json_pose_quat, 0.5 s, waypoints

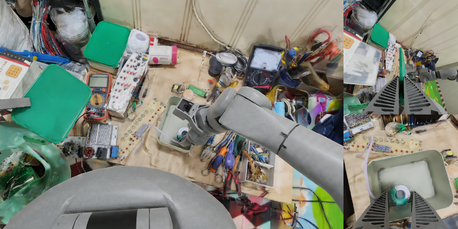R 468 -193 37, 12 18 -98, 83 -55 0, 61. L 488 218 291, 34 -77 -53, -23 -62 75, 9. Camera 249 -76 835, 34 -9 -94, -6 -100 7
{"right": {"position": [0.468, -0.193, 0.037], "rotation": [0.050, -0.877, -0.469, -0.095], "gripper": 0.061}, "left": {"position": [0.488, 0.218, 0.291], "rotation": [0.435, 0.875, -0.028, 0.211], "gripper": 0.009}}

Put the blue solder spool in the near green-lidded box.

{"right": {"position": [0.466, -0.193, 0.048], "rotation": [0.050, -0.874, -0.473, -0.094], "gripper": 0.062}, "left": {"rotation": [0.434, 0.875, -0.029, 0.211], "gripper": 0.000}}
